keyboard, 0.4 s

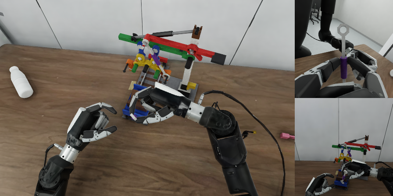R -39 564 242, -79 20 -58, -61 -32 72, 11, tips -7 140 175, -4 171 170, -12 129 110, -34 125 105, -51 127 109. L -99 600 248, 91 -38 -14, -1 -36 93, 31, tips 53 130 170, 49 182 163, 41 132 105, 62 128 97, 78 128 96. Camera 759, -1 88 47, 100 1 0

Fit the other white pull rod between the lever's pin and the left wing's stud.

R> a13 s3 q2 j2 x11 L> x2
